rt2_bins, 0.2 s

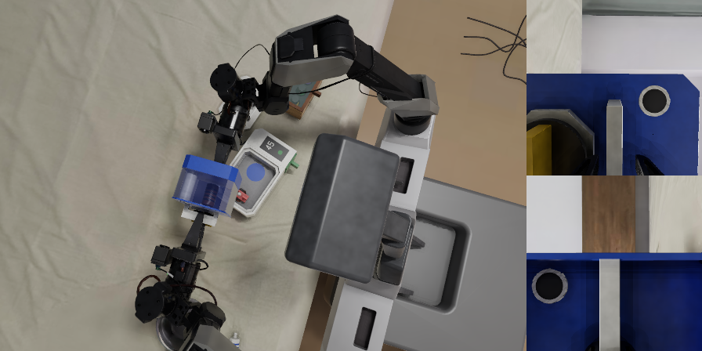R 372 -46 263, 0 100 0, 0 0 -100, 10. L 371 55 275, -1 -100 2, 1 2 100, 24. Camera 235 71 1062, 5 -17 -98, -96 -28 0

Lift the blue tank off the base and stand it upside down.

0 128 128 128 128 128 128 255 128 127 128 129 129 128 255
